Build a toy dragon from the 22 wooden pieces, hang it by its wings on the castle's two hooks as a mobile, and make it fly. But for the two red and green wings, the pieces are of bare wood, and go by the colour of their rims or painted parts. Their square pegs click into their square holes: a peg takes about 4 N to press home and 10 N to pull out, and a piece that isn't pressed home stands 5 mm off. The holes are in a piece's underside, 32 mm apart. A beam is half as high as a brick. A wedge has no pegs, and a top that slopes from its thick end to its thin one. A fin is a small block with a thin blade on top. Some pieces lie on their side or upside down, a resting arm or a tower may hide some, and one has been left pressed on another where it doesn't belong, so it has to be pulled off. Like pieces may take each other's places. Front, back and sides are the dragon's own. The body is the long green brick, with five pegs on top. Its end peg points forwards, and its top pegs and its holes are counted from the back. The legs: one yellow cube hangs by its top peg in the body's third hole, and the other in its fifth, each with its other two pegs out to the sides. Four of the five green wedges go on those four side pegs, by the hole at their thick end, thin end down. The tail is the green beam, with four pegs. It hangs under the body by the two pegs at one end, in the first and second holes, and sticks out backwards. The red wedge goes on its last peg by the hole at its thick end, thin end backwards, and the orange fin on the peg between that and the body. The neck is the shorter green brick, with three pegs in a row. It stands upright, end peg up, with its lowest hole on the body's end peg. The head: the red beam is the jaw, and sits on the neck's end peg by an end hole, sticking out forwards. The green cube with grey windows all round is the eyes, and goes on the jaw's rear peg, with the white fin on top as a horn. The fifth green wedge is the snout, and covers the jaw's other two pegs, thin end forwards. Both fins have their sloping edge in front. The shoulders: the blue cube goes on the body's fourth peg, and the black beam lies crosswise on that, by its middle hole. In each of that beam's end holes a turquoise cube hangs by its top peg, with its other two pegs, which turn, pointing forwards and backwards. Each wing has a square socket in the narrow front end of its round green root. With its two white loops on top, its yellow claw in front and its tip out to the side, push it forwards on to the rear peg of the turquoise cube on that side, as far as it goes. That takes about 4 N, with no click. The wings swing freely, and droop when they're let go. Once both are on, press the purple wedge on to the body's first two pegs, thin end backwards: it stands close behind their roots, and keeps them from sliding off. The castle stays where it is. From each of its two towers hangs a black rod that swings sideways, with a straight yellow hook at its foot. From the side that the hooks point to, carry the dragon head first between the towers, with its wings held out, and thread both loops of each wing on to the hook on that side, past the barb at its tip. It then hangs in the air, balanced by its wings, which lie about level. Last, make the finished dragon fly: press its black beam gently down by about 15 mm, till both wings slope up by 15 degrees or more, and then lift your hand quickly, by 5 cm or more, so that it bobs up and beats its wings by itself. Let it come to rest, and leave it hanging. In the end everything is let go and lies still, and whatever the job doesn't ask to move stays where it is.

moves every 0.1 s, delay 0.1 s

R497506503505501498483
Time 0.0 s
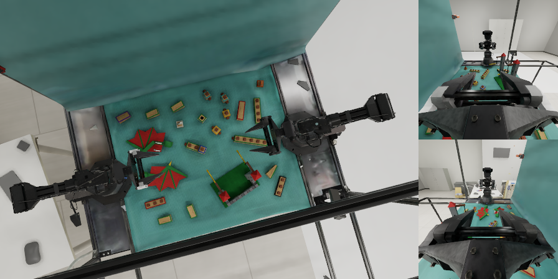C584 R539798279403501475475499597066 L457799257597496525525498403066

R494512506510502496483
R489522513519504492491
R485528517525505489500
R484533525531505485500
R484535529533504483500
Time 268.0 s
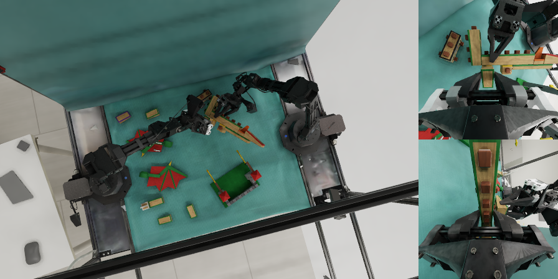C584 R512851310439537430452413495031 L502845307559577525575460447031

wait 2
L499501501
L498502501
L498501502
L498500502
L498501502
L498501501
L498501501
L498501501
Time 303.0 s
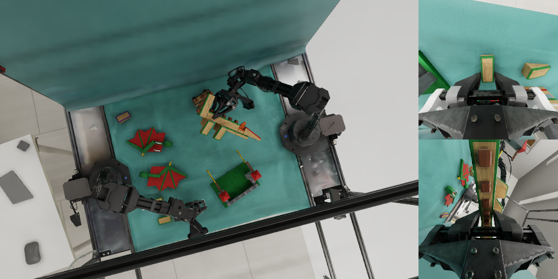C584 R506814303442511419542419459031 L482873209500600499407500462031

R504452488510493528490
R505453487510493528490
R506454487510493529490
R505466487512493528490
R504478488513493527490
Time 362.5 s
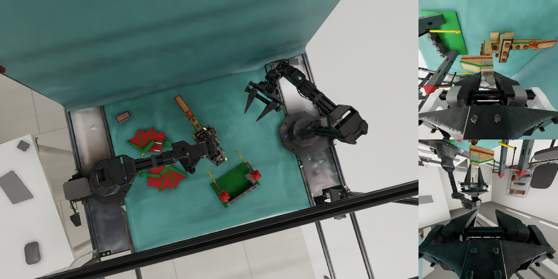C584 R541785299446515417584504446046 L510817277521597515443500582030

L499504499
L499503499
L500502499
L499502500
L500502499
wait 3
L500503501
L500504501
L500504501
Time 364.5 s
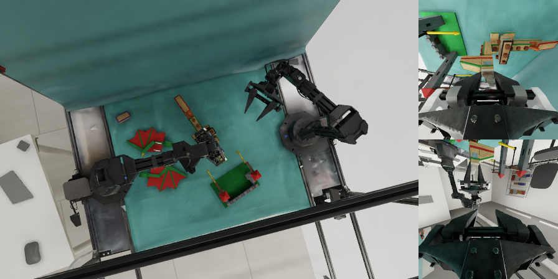C584 R541785299446515417584504446046 L510820277520597514443500582030

L497508499499500501490
L497511500
L496513500499499503490
L496512500499499503490
L496511500499499503490
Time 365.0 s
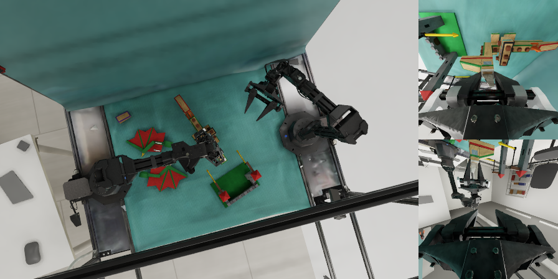C584 R541785299446515417584504446046 L509821277521597514443500582030

L497511500499499503490
L497512500499499504490
L499507500499499502490
L500501500500499501490
L500501501500500500490
L500499501
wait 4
R490497501500500500482 L500499501500499500517
R480493503501500500482 L501499501500499500517
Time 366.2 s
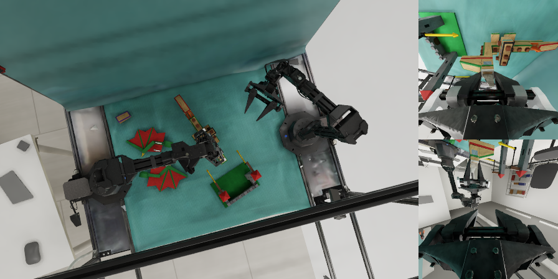C584 R541786299446515417584503446039 L509821277521597514443501582031

R462487503501500500489 L501499501500500500515
R450483501
R449482497 L499491498
R453483495 L497482496
R465486495 L488478490498492501500
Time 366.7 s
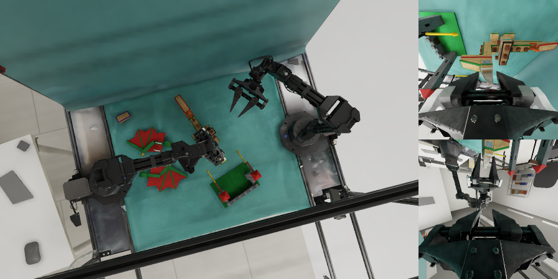C584 R522781300446516417584502446028 L509819277521597514442500582046

R474488495500500503500 L481476483496484501500
R486491497 L474489476493474501500
R494493497 L470504470492469503500
R499494498 L465517470492466505500
R499494498 L462523470493465506500
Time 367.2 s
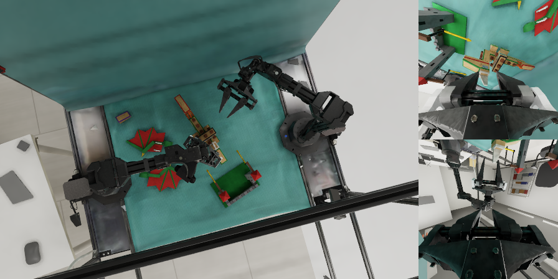C584 R516780299446515417584503446028 L498817270512599512413505549046

R499494498 L460523472495464506500
R499494498 L459524472496464507500
R500495498 L458524474497464507500
R500497498 L456524474498464508500
R501498499 L455523475500464508500
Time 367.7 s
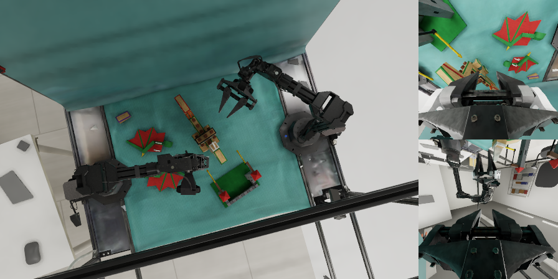C584 R515779299446515417584504446028 L480827260497600508401498489046

R501498499 L453523476501464508500
R501498499 L451524478503464509500
L450523480504464509500
L449524480505465509500
L448523482507465509500
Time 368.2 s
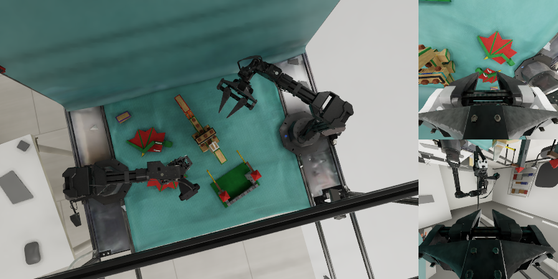C584 R515778299446515417584504446028 L460835252482598507426491433046

L447523483508465509500
L445523484510466510500
L450530488510471509500
L455539492509475508500
L466542497506483506500
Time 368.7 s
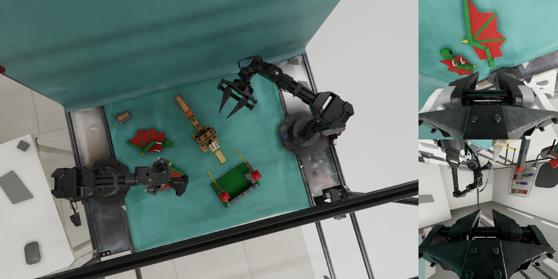C584 R515778299446515417584504446028 L439846246468594507473498404046

L473541499504490505500
L480533500502495504500
L484527500501498504500
L487517501501499504500
L490511501500499504500
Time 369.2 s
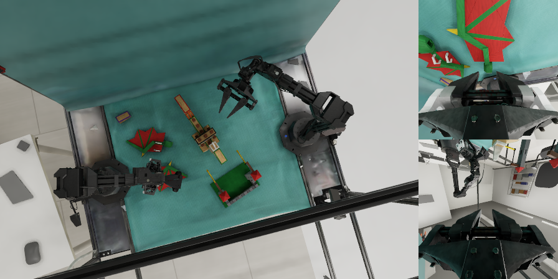C584 R515778299446515417584504446028 L433857246466594507482501402046

L491507501500500503500
L491506500500500503500
L491506499500500504500
L492505499500500503500
L494504499
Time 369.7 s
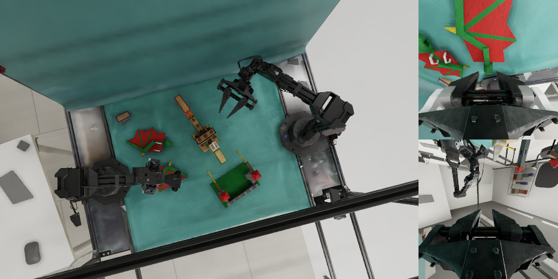C584 R515778299446515417584504446028 L432858246464593507483500402046

L496503500
L498502500
hold
hold
hold
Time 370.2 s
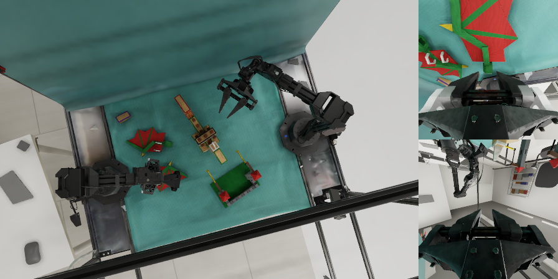C584 R515778299446515417584504446028 L431859246464593507483500402046

hold
L497508500500501500495
L494517501500501501495
L492521502
L491521502
L492518502
L494514502
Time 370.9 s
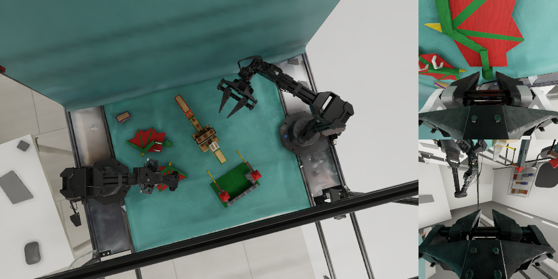C584 R515778299446515417584504446028 L428867246463593507481500402042

L497508501
L498503501
hold
hold
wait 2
L499500501500500500460
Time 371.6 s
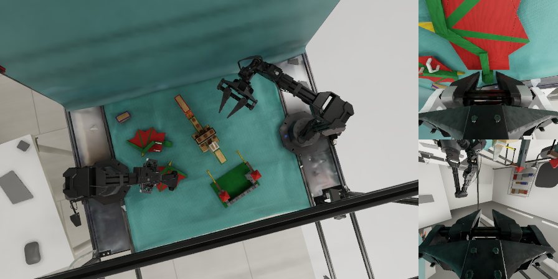C584 R515778299446515417584504446028 L427869247463593507482500402042

L499500500500500500460
L500500500500500500473
L500500500500500500473
L500500500500500500473
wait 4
L500496500
L500492500
L501482500
L503474500
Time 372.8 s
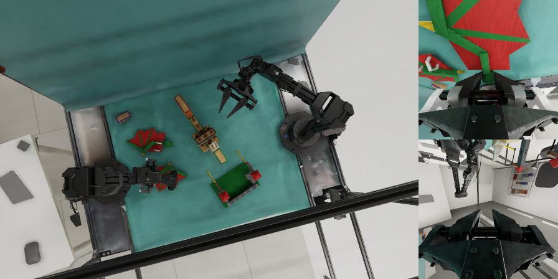C584 R515778299446515417584504446028 L426867247461592507482500402028

L505468500
L507464500
L507466500
L506469500
L507480500
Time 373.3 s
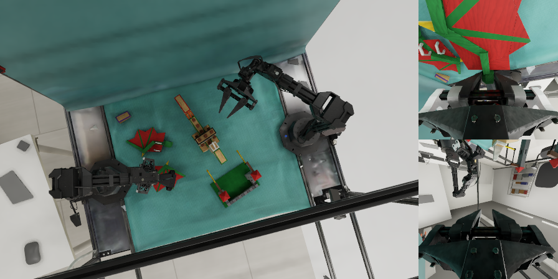C584 R515778299446515417584504446028 L425854247461592507482500402028

L507489500
L507495500
L507496500
L507496500
L507496500
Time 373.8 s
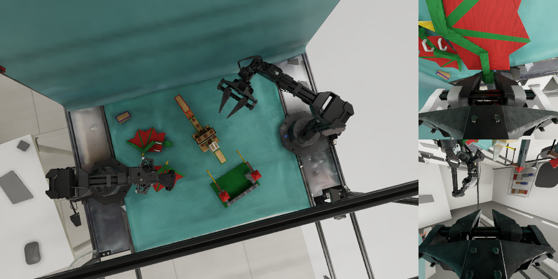C584 R515778299446515417584504446028 L426852247461592507482500402028

L505496500
L503498500
hold
hold
hold
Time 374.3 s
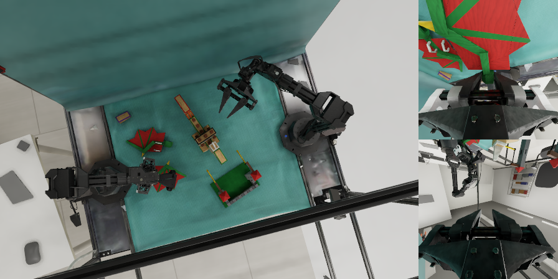C584 R515778299446515417584504446028 L427851247463593507482500402028

hold
R496502494 L502491504505501500490
R492502488 L505483508510503500490
R488503481 L510466512519506498490
R486505477 L514454515525507496490
R487506481 L517441516529506493490
R490507485 L517434516531504490490
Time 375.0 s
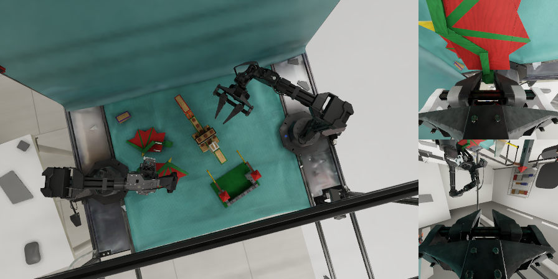C584 R511778291446515417584506446028 L431836252467588534476527407028

R494507493 L514429513531501486490
R497506498 L512427510531499483490
R498507500 L507426507529495480490
R498507500 L504425505527494477490
R498506501 L515440512526492474490
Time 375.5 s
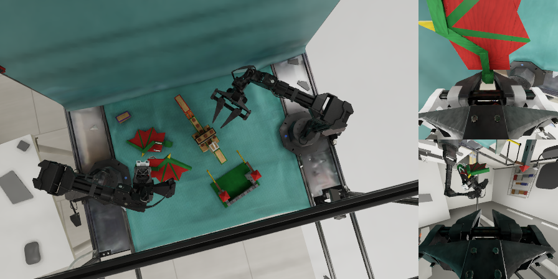C584 R509778289446514417584506446028 L435805256485571569491568427028

R499506500 L529455520526491472490
R499505500 L546472531527493472490
R499503500 L557481537527496472490
L563486541527499474490
L565486541526502476490
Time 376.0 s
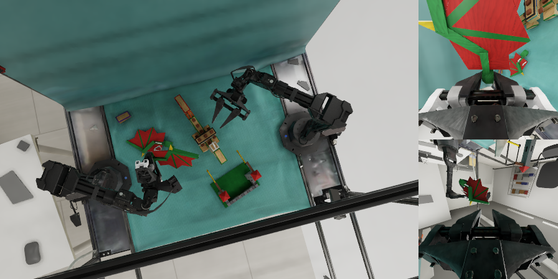C584 R509780289446514417584504446028 L453793268501544590529586458028

L565488540525506479490
L566490539524510480490
L563494535521512484490
L559498531519514487490
L550501524514513491490
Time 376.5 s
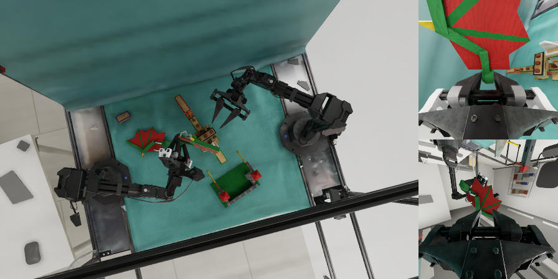C584 R509780289446514417584504446028 L480792285521511597549585479028

L542504520511513494490
L531502514508510495490
L522501510506507496490
L513499504503504497490
L507497501502503498490
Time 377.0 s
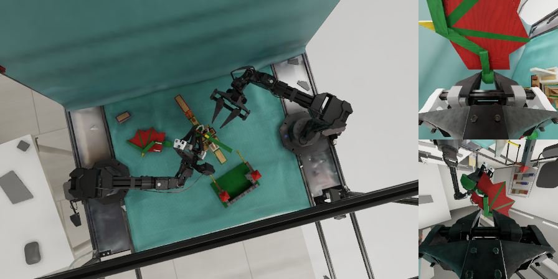C584 R509780289446514417584504446028 L492795291533501594550585481028

L504495500501502498490
L502495499501501497490
L501494500501501497490
L501495500
L501495500
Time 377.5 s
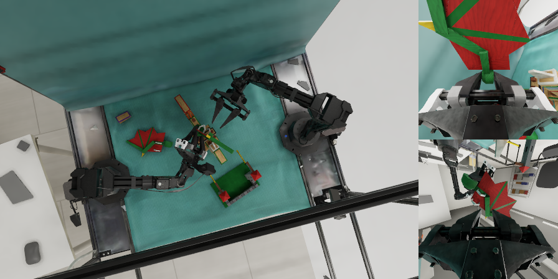C584 R509780289446514417584504446028 L493795291535500594551584481028

L500496500
L500498500
L500498500
L500498500
hold
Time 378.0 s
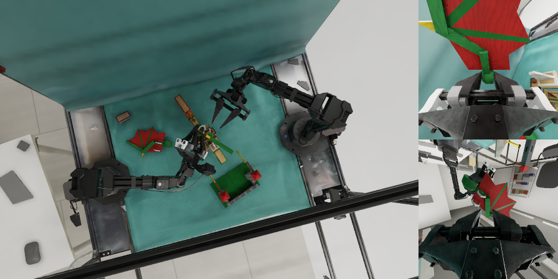C584 R509780289446514417584504446028 L493794291535499594551584481028

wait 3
R497503493
R494506487
R494506487
R493504488
R493503491
R493503491
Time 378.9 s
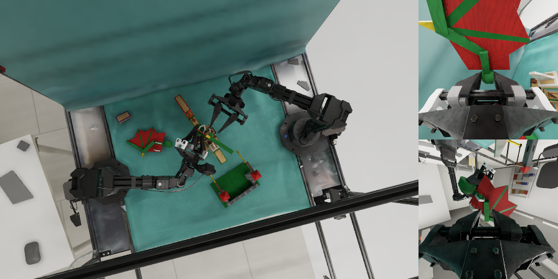C584 R507781285446514417584504446028 L493794291535499594551584481028

R494503491
R496502494
R496502495
R495501495
R495501494
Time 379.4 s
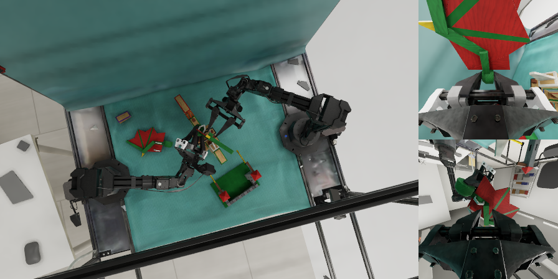C584 R505782282446514417584504446028 L493794291535499594552584481028

R495501494
R497499497
R498499499
R499498500
R499498501
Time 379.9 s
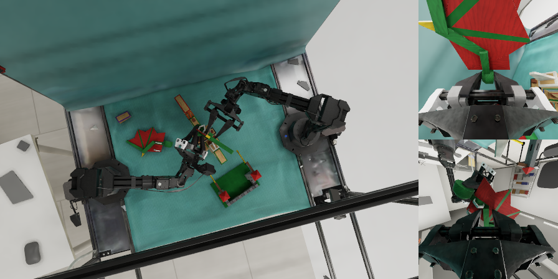C584 R504783280446514417584504446028 L493794291535499594552584481028

R499498501
R499498501
hold
R500498500
R499498500
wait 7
R500500500500499500472
R501500499500499500472
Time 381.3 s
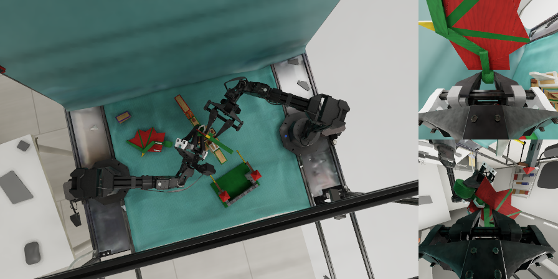C584 R503783280446514417584504446014 L493794291535499594552584481028

R501500500500499500486
R501499500500500500486
R501499500500500500486
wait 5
L500501500500500500519
L500500500501500501519
L500500500500500500516
hold
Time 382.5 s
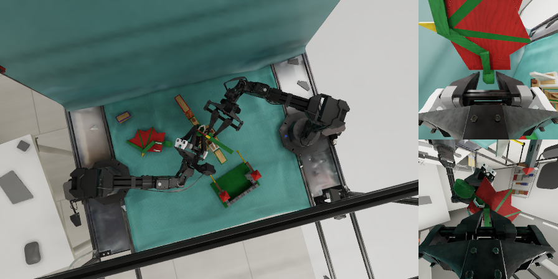C584 R503783280446515417584504446015 L493794291535499594552584482045

hold
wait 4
L496500490
L493500481
L488513472495500503500
L483526468489500506500
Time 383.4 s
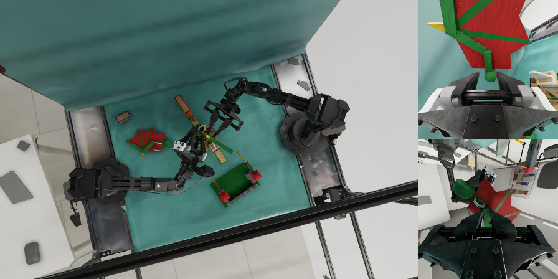C584 R503783280446515417584504446015 L491794287534501594553582480045

R501505500504498502490 L483550488477499510500
R501510500509497503490 L485567507467500512500
R502520501517494505490 L488574514461500508500
R502527503522492507490 L489572511459500504500
R503534506526489508490 L495561501459501497500
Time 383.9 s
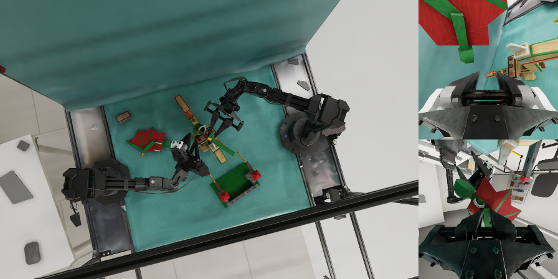C584 R505788281449525418586518452015 L486818285532547582545568443045

R503538509529487508490 L499552495459501491500
R504540512529485508490 L504537493463500486500
R504539514529484508490 L509526493467499483500
R505538517529483507490 L511515497475499482500
R505536520529483507490 L513509500480498483500
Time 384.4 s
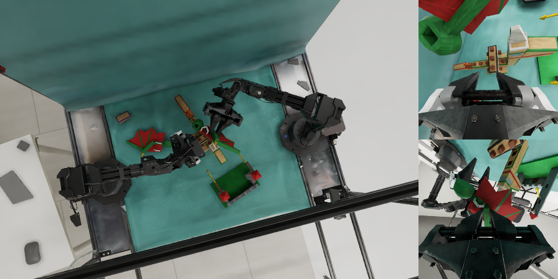C584 R507803287461553425588545485015 L489831283547574549555519419045

R506535522529482506490 L513509503486498487500
R507533524529481505490 L511511506490498491500
R507531527528479504490 L507512504495500496500
R507530529528478503490 L503511502
R507528532527478502490 L501510500
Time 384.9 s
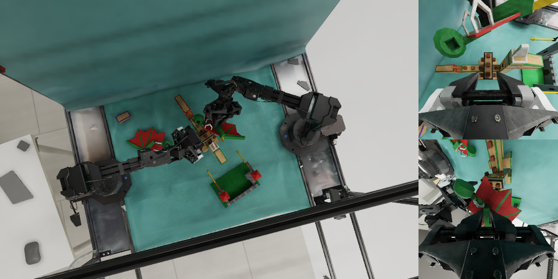C584 R510816298474578444581549531015 L493831285557572541559500419045

R507526534527477501490 L500510500
R507523536527476500490 L500510500
R507520538526476499490 L499510500
R506516540526476497490 L499508501
R507515542526476496490 L498506501
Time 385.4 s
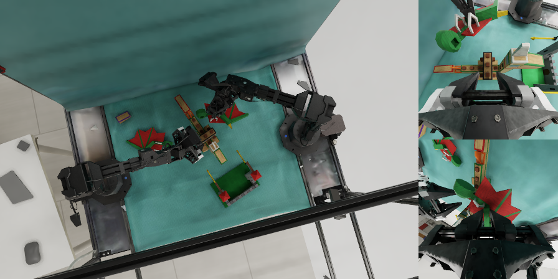C584 R514825314489595471562530572015 L493833285556572540558500418045

R505519537524477495490 L499503500
R503523533521479495490 L499502500
R501530521516484496490
R501534512512488497490
R501530505508492497490
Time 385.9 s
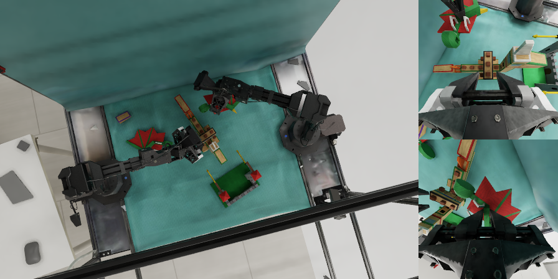C584 R515834325497600495541506591015 L493834285556573540558500418045

R502525502505494497490
R503516502504496497490
R503510502503497497490
R503507502502498498490
R502506501502498498490
